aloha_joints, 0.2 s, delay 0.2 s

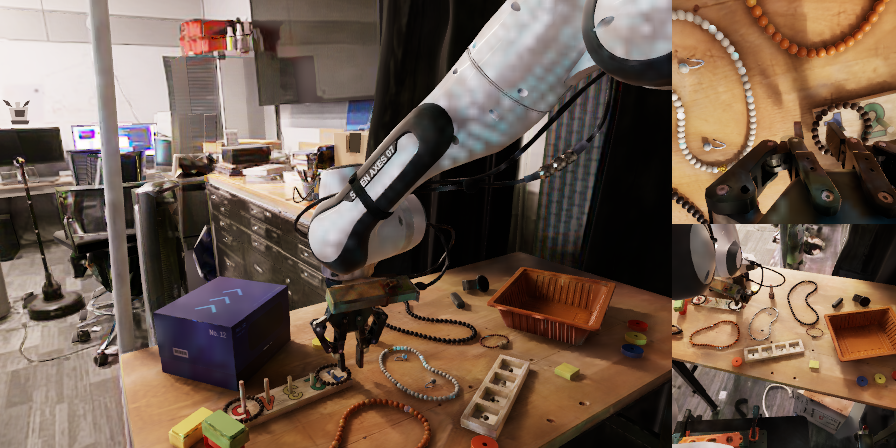R joints 3 25 -4 -112 2 137 24, 618 -11 38, -1 0 -100, 44 90 -1, 24. Camera 128 478 466, 70 -67 -25, -69 -72 -3
[0.050, 0.443, -0.069, -1.951, 0.031, 2.399, 0.414, 0.30]

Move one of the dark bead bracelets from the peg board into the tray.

[0.047, 0.466, -0.065, -1.948, 0.041, 2.428, 0.414, 0.30]
